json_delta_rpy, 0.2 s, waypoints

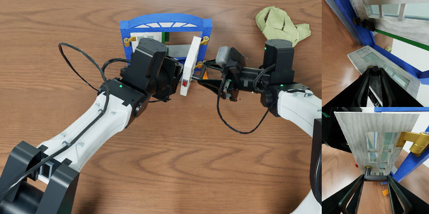R 404 -76 136, 32 88 -34, 94 -34 2, 47. L 403 -5 156, 55 -52 -65, 67 -20 72, 19. Camera 34 36 901, 34 0 -94, 0 -100 0

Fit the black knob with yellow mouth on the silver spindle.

{"right": {"position": {"x": 2.8, "y": 2.7, "z": -0.1}, "rotation": {"roll": 0.7, "pitch": 0.2, "yaw": 0.3}, "grip": 0.03}, "left": {"position": {"x": 0.0, "y": 0.1, "z": 0.0}, "grip": 0.00}}
